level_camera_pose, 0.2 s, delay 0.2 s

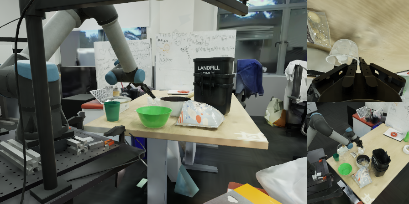R -5 215 1254, 68 74 5, -13 5 99, 6. Camera 278, 0 20 98, 100 0 0
R499554564568574505487505599006

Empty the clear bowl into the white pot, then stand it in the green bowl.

R499540562567573514474505597000
